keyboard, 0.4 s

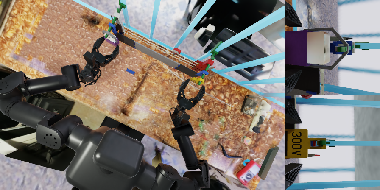R 304 772 58, 43 -18 88, 90 0 -44, 82. L -176 816 299, 47 25 84, 87 0 -49, 88. Camera 996, 0 100 -2, 100 0 0

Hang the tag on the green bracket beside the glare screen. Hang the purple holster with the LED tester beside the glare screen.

R> a8 s16 x1 L> a9 s15
